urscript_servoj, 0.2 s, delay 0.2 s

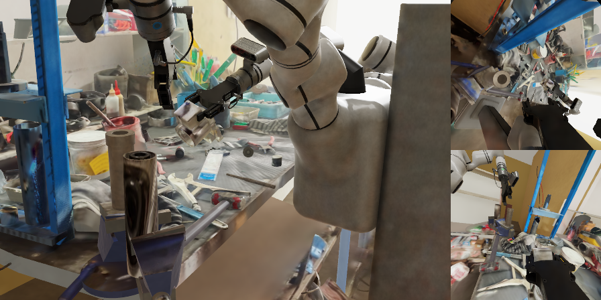R joints 40 96 -86 -103 -89 -67 133, 356 63 186, 20 92 -33, 96 -11 28, 50. L joints 44 -24 29 76 24 107 -209, 205 317 291, 34 -57 -75, 39 -64 66, 61. Camera -332 928 429, 54 -79 -30, -82 -57 0
servoj([0.7007, 1.6686, -1.4987, -1.7990, -1.5518, -1.1659, 2.3225]) # right
rq_move(49) # right
servoj([0.7673, -0.4194, 0.5037, 1.3249, 0.4246, 1.8590, -3.6445]) # left
rq_move(5) # left

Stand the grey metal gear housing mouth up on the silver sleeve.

servoj([0.6435, 1.8495, -1.4588, -1.7176, -1.3485, -1.1717, 1.9027]) # right
rq_move(215) # right
servoj([0.8156, -0.4860, 0.5444, 1.4239, 0.3018, 1.7621, -3.8269]) # left
rq_move(0) # left
